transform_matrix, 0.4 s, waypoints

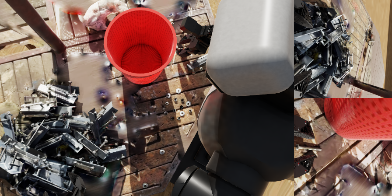R 258 -239 33, 50 9 -86, 17 -99 0, 37. L 368 448 199, 76 -29 -58, -35 -94 2, 92. Camera 160 203 1162, 9 -16 -98, -86 -51 0
right matrix: 0.851 0.172 0.496 0.258 0.149 -0.985 0.085 -0.239 0.504 0.001 -0.864 0.033; gripper: 0.037
left matrix: 0.552 -0.347 0.758 0.368 -0.191 -0.938 -0.290 0.448 0.812 0.015 -0.584 0.199; gripper: 0.092

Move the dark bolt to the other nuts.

right matrix: 0.852 0.169 0.496 0.258 0.146 -0.986 0.086 -0.239 0.503 -0.001 -0.864 0.032; gripper: 0.038
